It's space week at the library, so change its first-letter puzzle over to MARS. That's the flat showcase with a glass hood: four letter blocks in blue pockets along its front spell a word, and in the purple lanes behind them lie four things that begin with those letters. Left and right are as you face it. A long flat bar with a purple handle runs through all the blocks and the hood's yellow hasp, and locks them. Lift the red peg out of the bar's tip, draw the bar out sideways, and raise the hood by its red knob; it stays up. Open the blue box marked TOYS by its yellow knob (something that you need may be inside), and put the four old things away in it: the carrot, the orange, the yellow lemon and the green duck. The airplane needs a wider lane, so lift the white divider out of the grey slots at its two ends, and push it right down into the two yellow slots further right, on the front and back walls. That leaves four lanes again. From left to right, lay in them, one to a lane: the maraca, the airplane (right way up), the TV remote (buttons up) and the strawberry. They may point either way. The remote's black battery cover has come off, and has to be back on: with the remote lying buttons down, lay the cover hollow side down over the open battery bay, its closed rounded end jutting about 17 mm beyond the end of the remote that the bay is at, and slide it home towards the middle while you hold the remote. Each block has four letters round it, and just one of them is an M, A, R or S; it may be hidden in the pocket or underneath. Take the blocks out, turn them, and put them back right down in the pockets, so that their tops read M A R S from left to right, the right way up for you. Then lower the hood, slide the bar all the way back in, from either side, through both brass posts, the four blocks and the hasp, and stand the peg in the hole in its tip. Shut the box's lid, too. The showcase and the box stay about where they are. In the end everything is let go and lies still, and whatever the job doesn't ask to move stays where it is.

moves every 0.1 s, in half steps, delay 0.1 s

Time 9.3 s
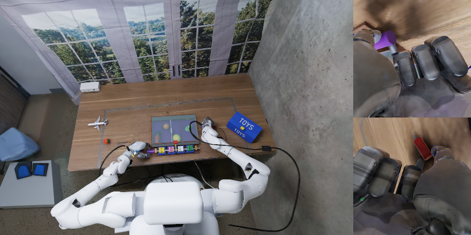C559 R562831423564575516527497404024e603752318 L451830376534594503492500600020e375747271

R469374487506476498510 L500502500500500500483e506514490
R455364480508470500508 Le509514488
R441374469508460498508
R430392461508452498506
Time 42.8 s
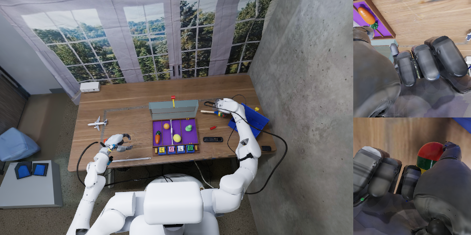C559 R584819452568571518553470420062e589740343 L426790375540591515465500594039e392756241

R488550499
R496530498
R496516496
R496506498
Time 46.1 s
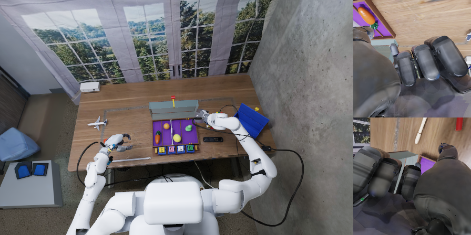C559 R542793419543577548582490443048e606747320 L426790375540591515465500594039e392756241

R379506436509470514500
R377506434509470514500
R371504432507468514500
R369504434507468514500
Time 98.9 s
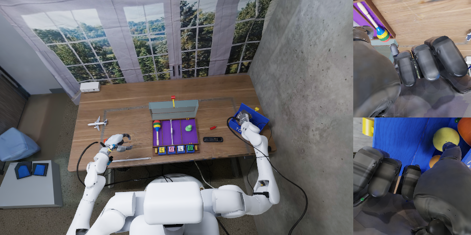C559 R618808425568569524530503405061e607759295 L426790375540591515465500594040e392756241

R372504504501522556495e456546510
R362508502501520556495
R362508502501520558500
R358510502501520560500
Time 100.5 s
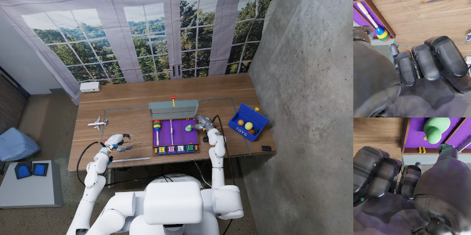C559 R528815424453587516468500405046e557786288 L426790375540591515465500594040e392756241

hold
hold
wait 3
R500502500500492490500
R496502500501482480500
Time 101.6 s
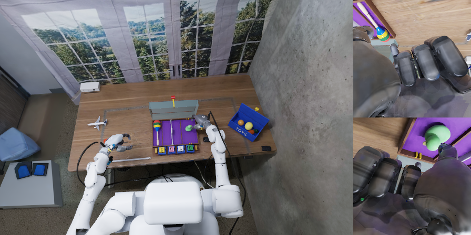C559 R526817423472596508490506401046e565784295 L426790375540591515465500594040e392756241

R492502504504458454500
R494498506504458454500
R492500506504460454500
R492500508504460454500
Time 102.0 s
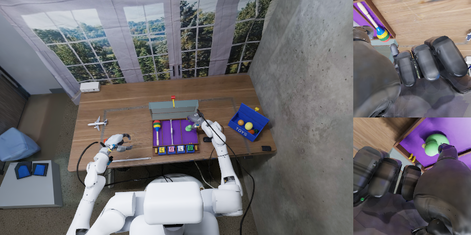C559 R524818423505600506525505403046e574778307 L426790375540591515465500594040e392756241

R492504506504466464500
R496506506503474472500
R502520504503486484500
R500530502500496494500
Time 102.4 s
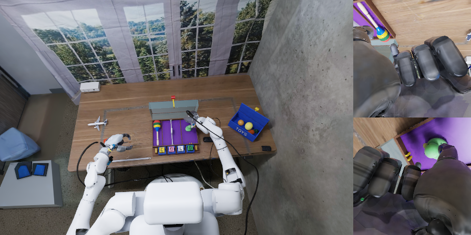C559 R522820424522597511544501410046e577774315 L426790375540591515465500594040e392756241

R504536500
R502536498e508498496
R500522496500500500460e510498498
R504510496500500498460
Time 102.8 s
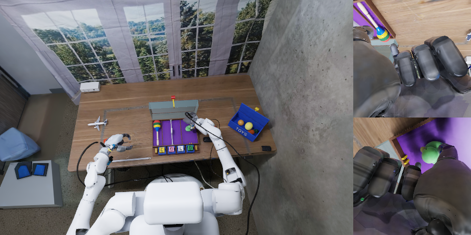C559 R523825424522597511543500410031e577774315 L426790375540591515465500594041e392756241

R502502498500500498487
R500500500500500498487
R502500500500500500487
hold
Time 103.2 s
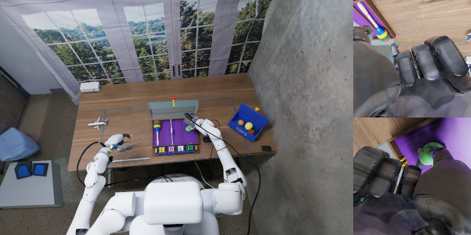C559 R523826424523597511543500410016e578774315 L426790375540591515465500594041e392756241

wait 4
R500474500
R500450500
R516430497502498498490
R533426489
R565424475504496496490
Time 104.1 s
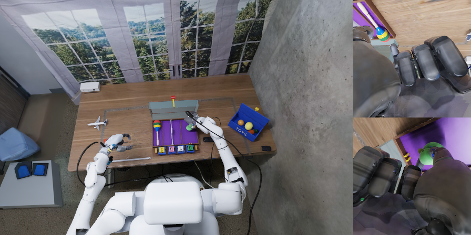C559 R524817422523597510544499410016e580772315 L426790375540591515465500594041e392756241

R588424460506496494490
R618436459506496492490
R628446462506494492490e602444451
R647466477504494490490e602432453
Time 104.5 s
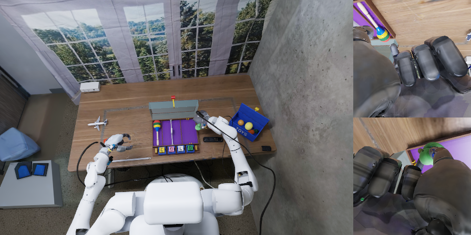C559 R541802414524596514548501412016e592768309 L426790375540591515465500594041e392756241

R655482487505494486490
R658496495505494488490
R654502497504494490490
R658506499502494490490
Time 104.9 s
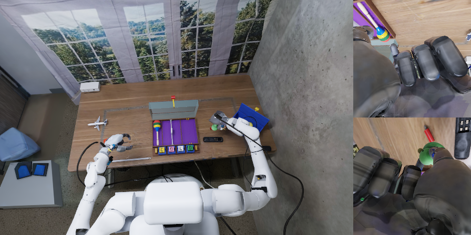C559 R569798412529593521555502416016e608756301 L426790375540591515465500594041e392756241

R656506501502494490490
R654508511502496490490
R649510521504496492490e527438515
R632514540504494494490e520434539
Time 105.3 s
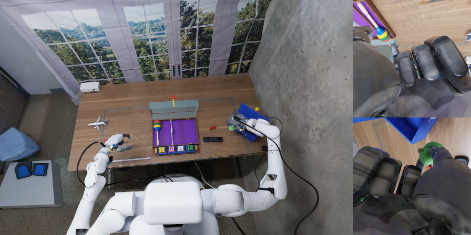C559 R598800414533591526560501420016e614747301 L426790375540591515465500594041e392756241

R626524552502494492490
R588520550500496496490
R558508547502498498490
R527498529e499474530
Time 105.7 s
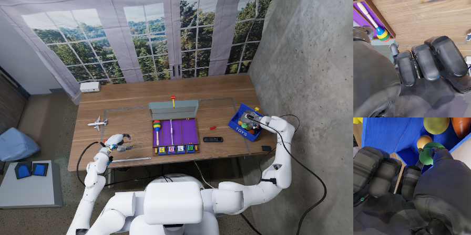C559 R620805422536589529563499423016e615737310 L426790375540591515465500594041e392756241

R507496512e502484508
R504500500
hold
hold
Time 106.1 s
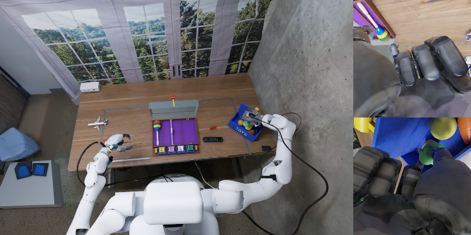C559 R622805425536588530564500423016e615735313 L426790375540591515465500594041e392756241

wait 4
R496518502
R492536502
R488562497
R490578496
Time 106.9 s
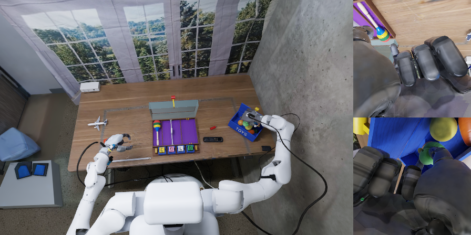C559 R622809425537588530563500422016e614736314 L426790375540591515465500594041e392756241

R492568494
R492552494
R494526498500500502525
R494514498498500502525
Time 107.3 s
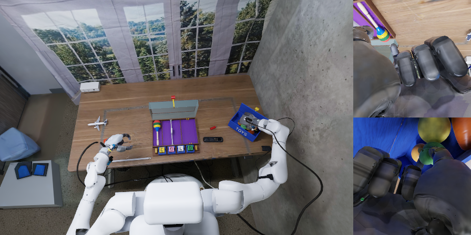C559 R621819425536588530563500423016e613740314 L426790375540591515465500594041e392756241

R498510494498500500518
R494504500
R494500500
R496500500
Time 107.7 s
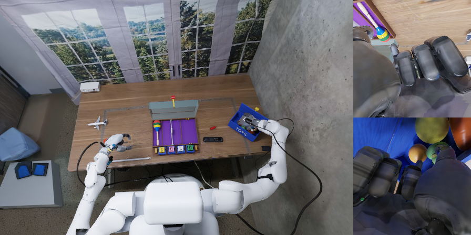C559 R621821425537588529563500423035e613740314 L426790375540591515465500594041e392756241

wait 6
R500474502
R500450502
R504420504
R508404504
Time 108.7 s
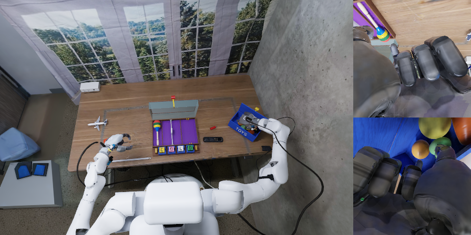C559 R620815424536589529563500423035e613738314 L426790375540591515465500594041e392756241

R514380509504498496500
R517362515506496492500
R525368523512492491500e518432503
R529382529515490489500e516434503
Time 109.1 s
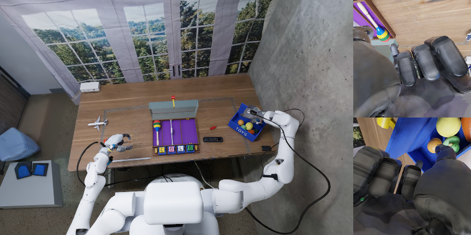C559 R621789427537587534566502425035e616730314 L426790375540591515465500594041e392756241

R545434528515488481500
R546466538519484479500
R541490534517482481500
R535498528515484483500
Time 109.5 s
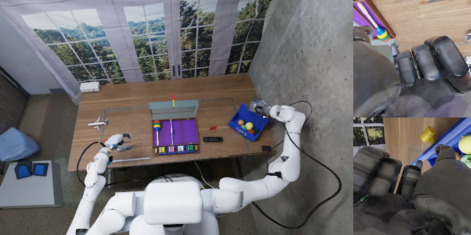C559 R629780433543577547573501432035e618723314 L426790375540591515465500594041e392756241

R523500513508494490500
R512504501
R506504496
R504502498
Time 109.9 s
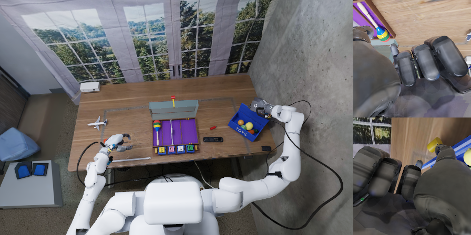C559 R632780436544572553576500435035e618723314 L426790375540591515465500594041e392756241

R504502498
R504500498
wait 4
R512520511
R521538523
R515542523
R505532522
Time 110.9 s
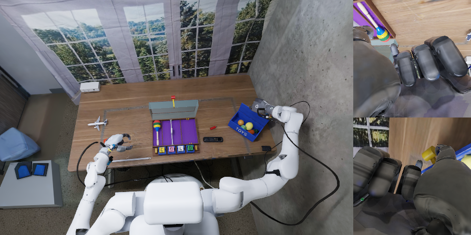C559 R636785438546572552576499435035e617724317 L426790375540591515465500594041e392756241

R501516514500500502495
R496506506500500502495
R494498504500498502491
R496500502500498502491
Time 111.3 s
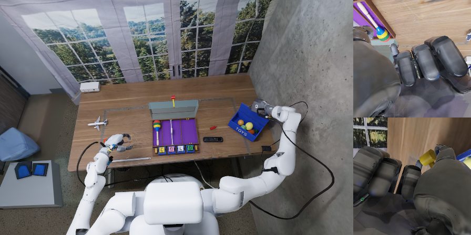C559 R637788440545572552576500435031e615725320 L426790375540591515465500594041e392756241

R498500504500500500491
R498500502500500500491
R498500500500500500491
R498500500500500500495
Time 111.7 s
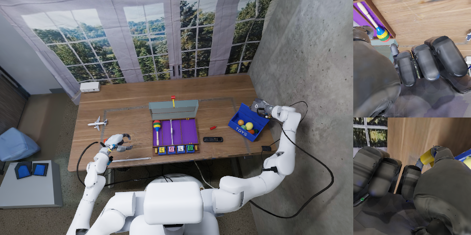C559 R637788440545573552576500435023e615725321 L426790375540591515465500594041e392756241

R498500500500500500495
R500500500500500500495
R500500500500500500505
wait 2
R489498487502500498500 L524506503500502502500
R477498475504500496500 L548512508
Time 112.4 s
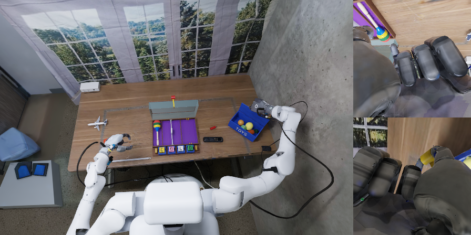C559 R636788440545572552576500435022e615725319 L426790375539591515464500593041e392757242

R471500467506498494500 L594520512500508502500
R472504465506498494500 L619526515498512504500
R474508463506498494500 L641528516498514502500
R474510463506498492500 L645528521500514502500
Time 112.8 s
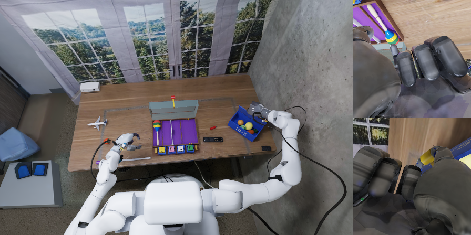C559 R631788434547569555576501435022e620725307 L442795379536592513468499595041e389760251

R474514461504498492500e511500440 L651530519498516502505
R472518461504498492500e507512444 L651530517498516502505
R472526461506500494500 L653530517498514502500
R472534461504498494500 L651534517498514502500
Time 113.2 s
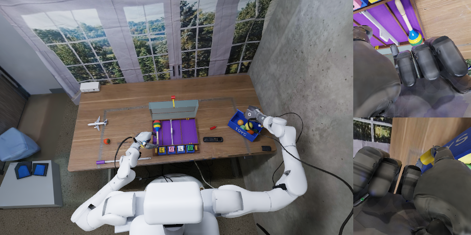C559 R626789428550564559576500435022e622725296 L468801384533594510475498597044e392769272

R472536463504498496500 L653534515498516502500
R474536465504500496500e492566452 L647534517498514504500
R475536469506500496500e490570454 L645534517496514504505e590534596
R475536473506500498500 L645536517496514504505e592524590
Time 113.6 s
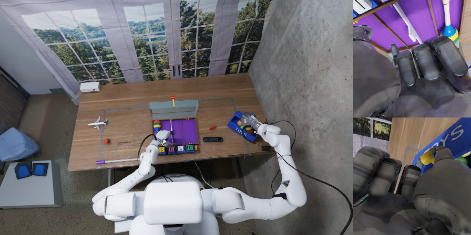C559 R620796421553558562576499436022e621732286 L500808388532595506483499599046e410780293

R479540475506500496500 L639534522500514506500
R481542477506500496500 L637534520500512508500
R483544479506502496500 L633536520500512508500
R487542481506502496500 L635536520498512506500
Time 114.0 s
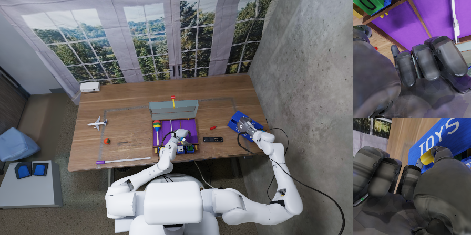C559 R617802418554554564576500435022e620739280 L524814392529596503490499600047e427783306

R489538485 L625536522498510506505
R493532488502500498500 L619532521500510508505
R494524492 L593526518500508506500
R496522494502500498500 L569520513500506504500
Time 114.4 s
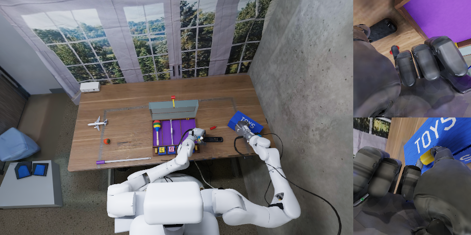C559 R616808415556551566576500435022e619742277 L549820396526597500498500600051e447781314

R496516496 L530514509
R498508496 L510506502
R498508496
R498508496
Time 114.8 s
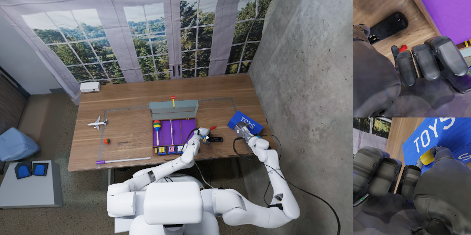C559 R615809415556549566576500435022e618743276 L555822397524597500499500600051e453779316

R498508496
R498508496
R498508496
R498508496
R498508496
R498508496
R498508496
R498506496
R498506496
R498508496498500500521 L506514510
R498506496498500500521 L511530521
R500504498500500500510 L511542529
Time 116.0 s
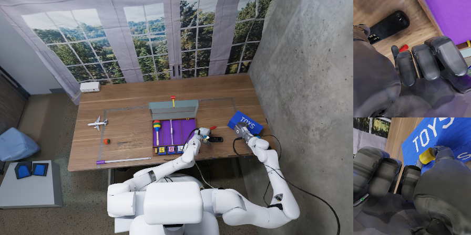C559 R615812414556551566576499435036e618743276 L557825398525597500500500600051e455778316

R504490506 L509548532
R504492504 L503540522
R504494504 L497530512
R502496502 L498522504
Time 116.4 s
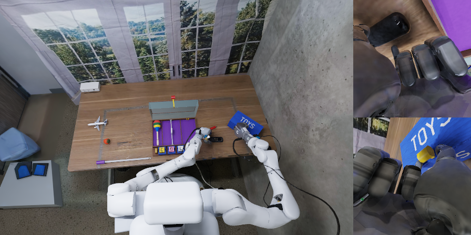C559 R615811414556550566576500435037e618743276 L558832403524597500500500600051e458777317

L498520500
L498514498498498500460
L498506500498498500460
L498502500500500500466e496498506
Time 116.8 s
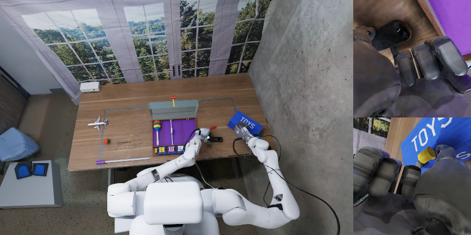C559 R615811415556550566576500435037e618743276 L558835403524597500499500600037e459777317

L498502500500500500466
L496502500500500502466
R489484487
R479466475
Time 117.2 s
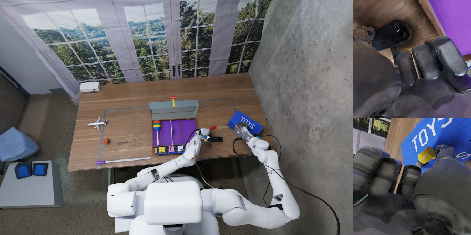C559 R615810414556550566576500435037e618743275 L558835403524597500499500600037e459777317

R485458469498504506505
R502460466495510512505
R536462468491522522511
R560462467487532529509
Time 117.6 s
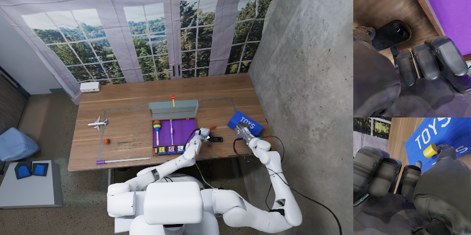C559 R614802407556558559571504429045e618742270 L558835403524597500499500600037e459776317

R584468466484540533507
R592476468484542537500
R594486466484544539500
R594490466484544537500 Le494496510
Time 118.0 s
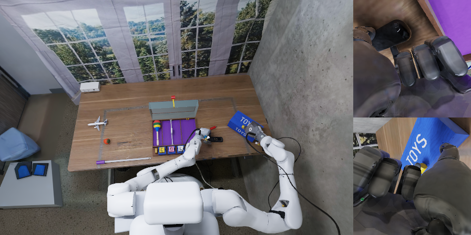C559 R630798399551579534545510411051e618742270 L558835403524597500499500600037e459776318

R594506464484544537500 Le494496510
R594518464484542539500
R586546468484538535500
R577570469485536531500
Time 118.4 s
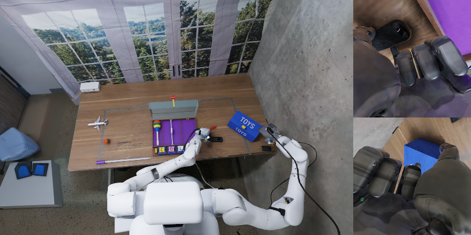C559 R645801393536592515518508402051e619742274 L558835403524597500499500600037e458776319

R557598473487528525500
R547608480489522520500
R531590485491516516500
R522564491493512512500
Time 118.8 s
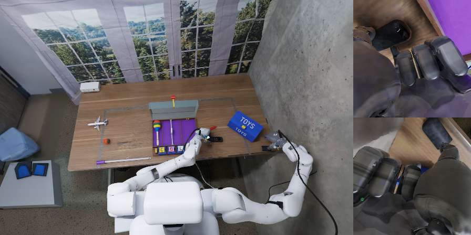C559 R656820387520598501499502400051e619742282 L558835403524597500499500600037e458776319

R510528500498506506500
R504506504
R500496506
hold
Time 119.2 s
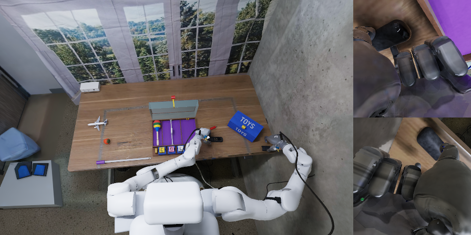C559 R658826387517599499495500400051e618743287 L558835403524597500499500600037e458776319

hold
hold
R508516498
R516534497
R512536495
